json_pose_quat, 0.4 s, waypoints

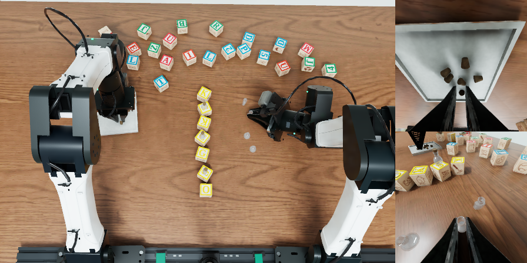R 381 -121 15, 36 83 -43, 92 -40 -1, 14. L 366 240 18, -22 -1 -97, 8 -100 -1, 16. Camera 20 42 877, 34 -1 -94, 0 -100 2
{"right": {"position": [0.381, -0.121, 0.015], "rotation": [0.294, -0.709, -0.461, -0.446], "gripper": 0.014}, "left": {"position": [0.366, 0.240, 0.018], "rotation": [0.001, 0.993, 0.038, -0.113], "gripper": 0.016}}

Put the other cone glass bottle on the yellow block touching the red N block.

{"right": {"position": [0.380, -0.121, 0.022], "rotation": [0.296, -0.710, -0.460, -0.444], "gripper": 0.010}, "left": {"position": [0.364, 0.239, 0.012], "rotation": [0.001, 0.992, 0.037, -0.117], "gripper": 0.005}}
